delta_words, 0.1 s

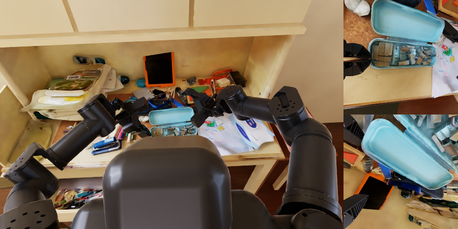R 51 731 767, -61 47 64, -47 -87 19, 94. L -132 773 587, 51 86 7, 14 0 -99, 0. Camera 803, -2 74 68, 100 3 0

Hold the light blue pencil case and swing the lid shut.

R right 1 up 18 near 12 tipaway 0 close 1 L down 2 near 1 tipaway 0
